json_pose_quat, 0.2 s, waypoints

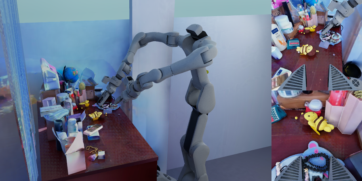R 634 -275 28, 61 -5 -79, -8 -100 0, 65. L 590 130 181, 21 -74 -64, -97 -23 -6, 54. Camera 1048 1688 853, -32 -88 -34, -94 34 0
{"right": {"position": [0.634, -0.275, 0.028], "rotation": [0.014, 0.945, -0.040, 0.323], "gripper": 0.065}, "left": {"position": [0.590, 0.130, 0.181], "rotation": [0.242, 0.702, -0.573, 0.347], "gripper": 0.054}}

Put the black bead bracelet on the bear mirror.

{"right": {"position": [0.636, -0.276, 0.040], "gripper": 0.073}, "left": {"rotation": [0.242, 0.702, -0.572, 0.347], "gripper": 0.055}}
